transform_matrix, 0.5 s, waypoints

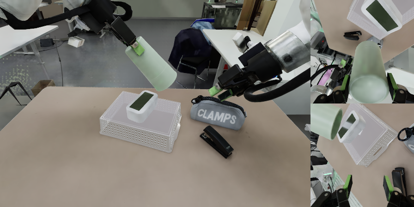R 423 -182 201, 10 68 -73, 40 -70 -59, 60. L 486 57 310, 0 -65 -76, 92 30 -26, 68. Camera 20 10 484, 78 -1 -62, 0 -100 2
right matrix: 0.909 0.404 0.104 0.423 0.234 -0.699 0.676 -0.182 0.345 -0.590 -0.730 0.201; gripper: 0.060
left matrix: -0.399 0.917 0.002 0.486 0.696 0.304 -0.651 0.057 -0.597 -0.258 -0.759 0.310; gripper: 0.068

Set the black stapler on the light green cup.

right matrix: 0.855 0.503 0.128 0.391 0.423 -0.818 0.390 -0.213 0.301 -0.279 -0.912 0.141
left matrix: -0.229 0.973 0.000 0.489 0.901 0.212 -0.377 0.055 -0.367 -0.086 -0.926 0.303; gripper: 0.027
